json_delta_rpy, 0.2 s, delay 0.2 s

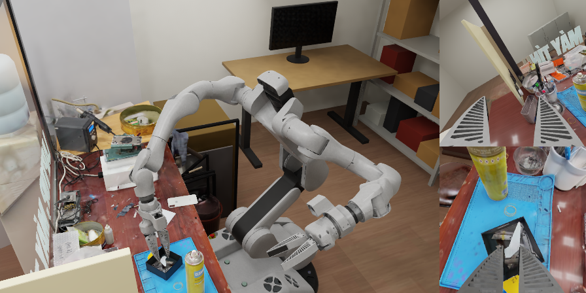R 574 99 69, 0 37 -93, 100 3 2, 28. L 400 555 410, 95 -11 -29, -25 -82 -52, 99. Base. Camera 913 1074 1275, -43 -70 -56, -85 53 0

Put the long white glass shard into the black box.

{"right": {"position": {"x": 0.1, "y": 0.6, "z": -4.7}, "grip": 0.31}, "left": {"grip": 0.84}}
